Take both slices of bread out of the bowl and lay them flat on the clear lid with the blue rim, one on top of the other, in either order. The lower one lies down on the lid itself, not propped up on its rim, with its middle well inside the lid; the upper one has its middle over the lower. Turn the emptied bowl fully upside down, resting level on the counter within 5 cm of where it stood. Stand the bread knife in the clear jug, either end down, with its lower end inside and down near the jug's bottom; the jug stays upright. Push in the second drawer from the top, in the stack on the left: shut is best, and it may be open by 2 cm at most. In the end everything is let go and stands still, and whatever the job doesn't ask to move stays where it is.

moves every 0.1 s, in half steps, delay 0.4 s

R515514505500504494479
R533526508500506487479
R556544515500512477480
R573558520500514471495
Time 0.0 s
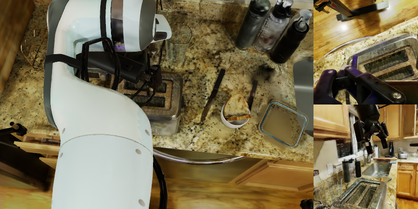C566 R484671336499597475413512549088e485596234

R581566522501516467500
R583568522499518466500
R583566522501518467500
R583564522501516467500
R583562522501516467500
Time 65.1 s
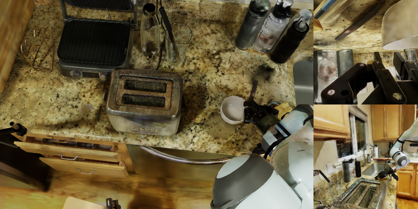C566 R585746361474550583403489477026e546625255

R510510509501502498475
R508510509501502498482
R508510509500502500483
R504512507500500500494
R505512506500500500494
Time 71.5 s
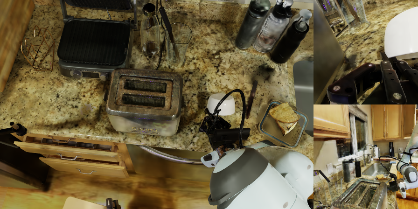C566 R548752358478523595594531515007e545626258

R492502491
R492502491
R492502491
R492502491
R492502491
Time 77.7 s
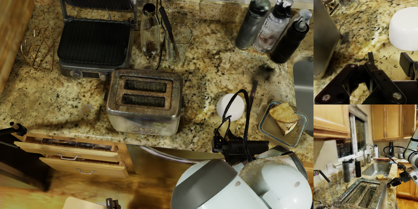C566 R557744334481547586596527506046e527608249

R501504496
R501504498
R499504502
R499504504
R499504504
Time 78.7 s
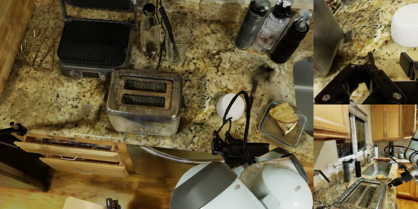C566 R556744332479547586595531506046e526607248

R506502502
R506500502
R506500502
R504502501
hold
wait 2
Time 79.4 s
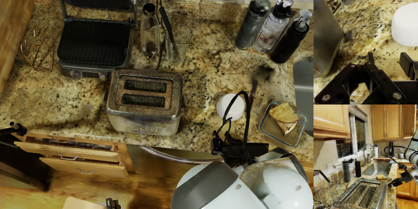C566 R556745332479547586595531506046e527608248

hold
hold
hold
hold
R482502490497494497460
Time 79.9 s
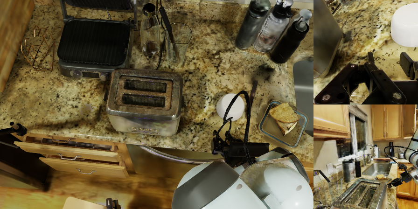C566 R556745332479547586595531506046e527608248

R466506482493486496460
R440510470488476492460
R418512459484470491472
R412510459484472491488
R404506457482470490500
R399500453481468488500
R407494454481470488500
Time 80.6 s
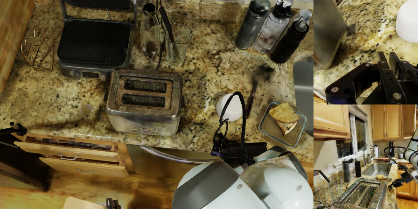C566 R553747330474550582595529512009e527608248

R406492451481468488500
R403494448479468487500
R410494451480472490500
R407494448480470490500
R403496446478468489500
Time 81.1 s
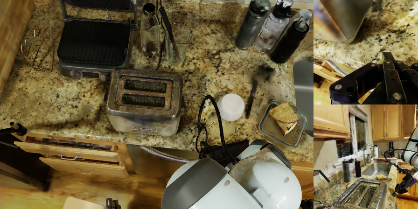C566 R539752323461559570592527529001e523606249

R413496449480472490500
R411496449481470488500
R407496448481468486500
R420494453483472489500
R416494452483470487500
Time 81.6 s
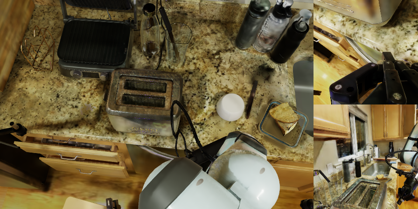C566 R524754316451568554585526545001e516603250

R415496450482466484500
R430494456486472485500
R424494455486468483500
R420494453486464483500
R437494459487472486500
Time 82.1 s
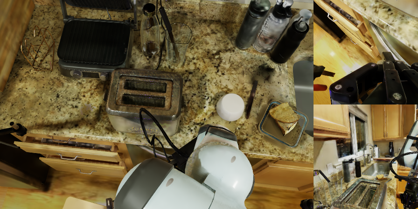C566 R509756310445575537576526560001e509601251

R433494459488470484500
R428494460491464483500
R419494457491456481500
R412494457492452479500
R412494457492450477500
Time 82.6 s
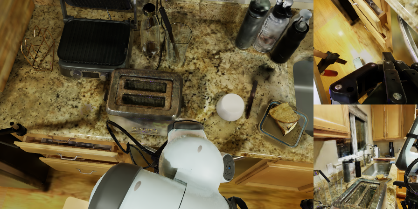C566 R495758305444580519562526574001e502600251

R416494459493450475500
R422496460495452476500
R426496461497452476500
R429498464499452475500
R434498470501452475500
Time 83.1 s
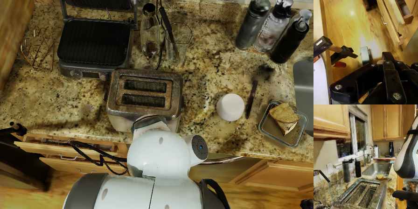C566 R479758302447585499540525588001e495600252

R436498477504454474500
R436498483507456475500
R438498492512456474500
R437500496514456475500
R439502501516458475500
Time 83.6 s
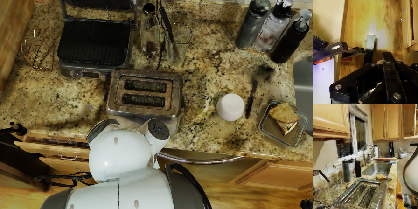C566 R463759297460590482511524597001e487599252

R438506505518460476500
R438508507519460478500
R433512507521462479500
R433512507520462481500
R435514510520464483500
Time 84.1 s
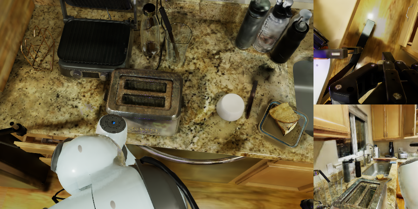C566 R451759297482596481483516597001e482599251

R435514510520462483500
R436514512520462483500
R435514514520462481500
R435516514521464479500
R439520517522464475500
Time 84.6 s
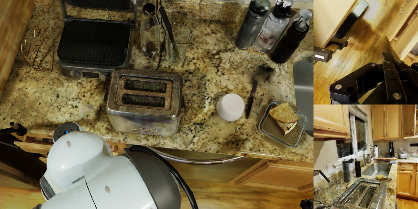C566 R440760300501600493457507590001e480601255

R438524519522464473500
R437530523524466474500
R434534524524466474500
R433542528527468472500
R433546528527468472500
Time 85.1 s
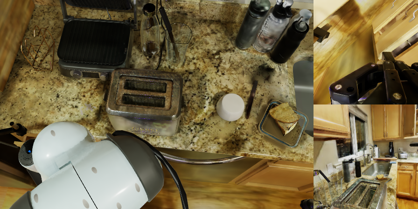C566 R428762303513599510434501575001e474604261

R433552530529468471500
R432558532529470471500
R432560534531470472500
R430564533531470472500
R430566533531470472500
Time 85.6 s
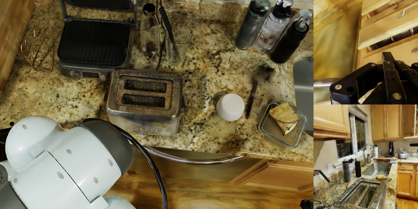C566 R417768308525592531418502557001e463612269

R430568533529470471500
R430572532527470472500
R430574532522470473500
R445560523515476477500
R447562524511476478500
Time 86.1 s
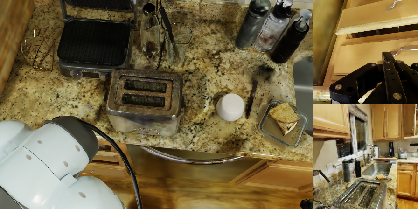C566 R405778314531579554408510539001e447626275

R445562523507474477500
R449556525506474479500
R446564521504474478500
R444570519502472478500
R440574518500472477500
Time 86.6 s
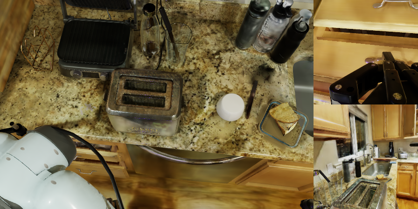C566 R394790319531568567405519525001e433643276

R440578518499472477500
R439580517497472476500
R439582517497472476500
R450564512497480482500
R449566512497480482500
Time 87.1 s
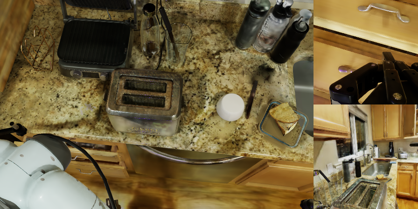C566 R385803323527564571405531509001e427658276

R449564512496478484500
R447560511496478484500
R452554509496480486500
R460548507498486491500
R469542505500490494500
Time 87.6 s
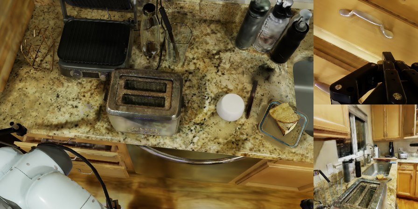C566 R379816326526564573409541497001e423672276

R476534503499492496500
R479528502501492498500
R480520498501492498500
R482516499501494498500
R482514497501494498500
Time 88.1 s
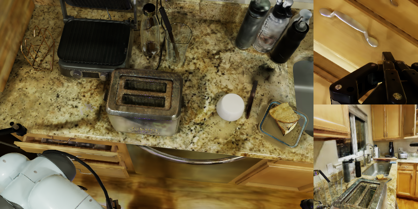C566 R373827328524564573413548487001e423685274

R482514497
R484516497
R485512495
R485506495e488508478
R483502493e487502480
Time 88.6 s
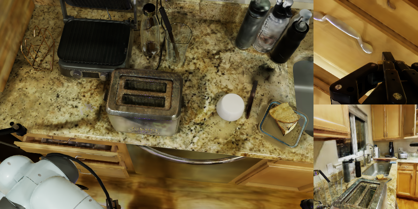C566 R373831329524564573414548486001e423690273

R483496493
R486496490
R489496488
R493496489
R496496493
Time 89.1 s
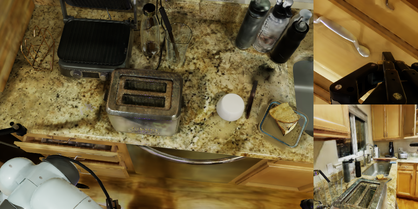C566 R372833330523564574414548485001e423693272

R499498496
hold
R504498501
R504498501
hold
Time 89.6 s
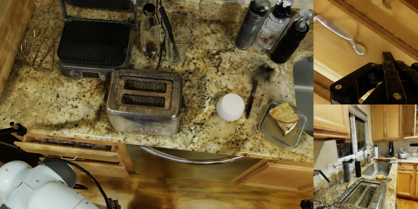C566 R370833329522563574414549484001e422693270

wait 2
R502498507
R504498516
R505500531
R507502546
R508504557
R509508561
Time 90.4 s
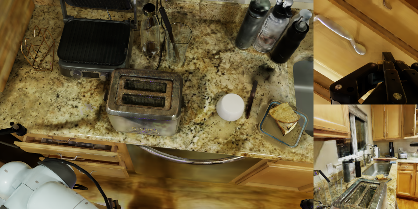C566 R370833329523563574414549484001e422693270

R508510557
R508512557
R508512550
R508512544
R506512535
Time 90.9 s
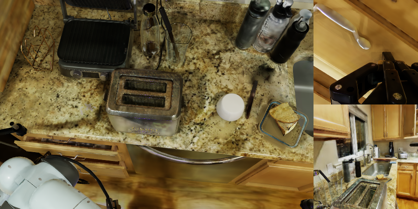C566 R371832336522564574414549484001e423694272

R505512531
R505512524
R506510523e502518494
R502510494e493508488
R498508472
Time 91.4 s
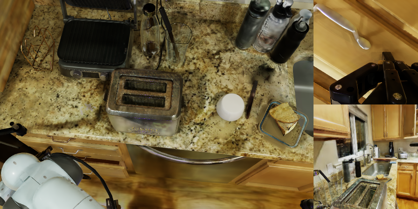C566 R372832342523564573414549484001e425695274

R497504468
R497502453504500501520
R502500451504502499520
R508496452504504499519
R509492457506504500506
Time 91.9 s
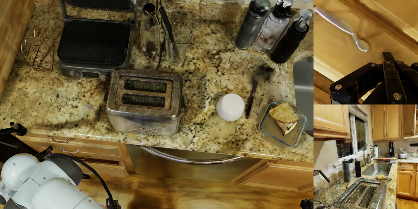C566 R371833342522565573414548483001e424696273

R508490467506504502500
R510472474504504501520
R511456478504504501520
R513456483504504501519
R513462485504504501506
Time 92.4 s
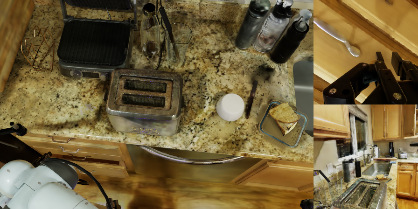C566 R369834334522565573415549482020e422695270

R515474486504504501500
R516482488504506501500
R516488488504506501500
R514490489504504501500
R509490490
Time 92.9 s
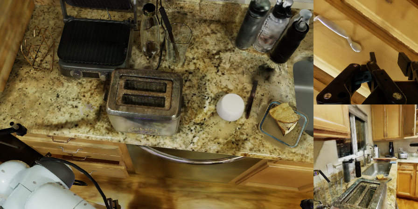C566 R369831332521565573415549482040e421691270

R504490493
R501492498
R498494501
R497498503
R497502503
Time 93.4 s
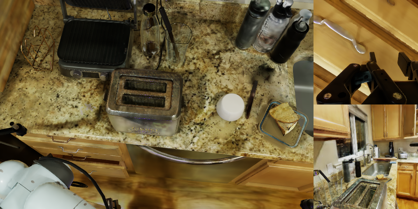C566 R371830331523564573414549484040e421690270

R497504503
R497504503
R497504503
R497504503
R499504502
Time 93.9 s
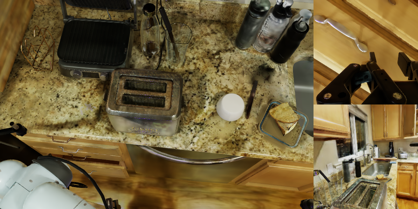C566 R371829331523564573414549485040e420688270

R499504502
R499504502
R500506500
R500506500
R500506500
R499504502
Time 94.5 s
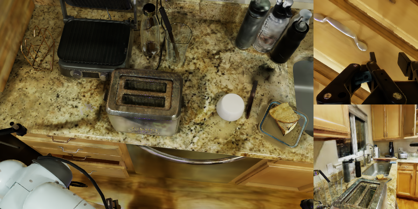C566 R371828331522563574414549484040e420688270

hold
hold
hold
hold
hold
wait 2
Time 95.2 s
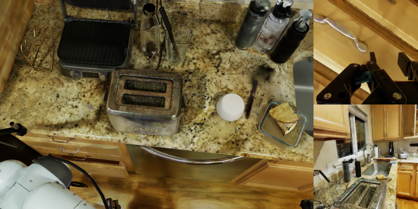C566 R371829331522563574414549484040e421688270

done
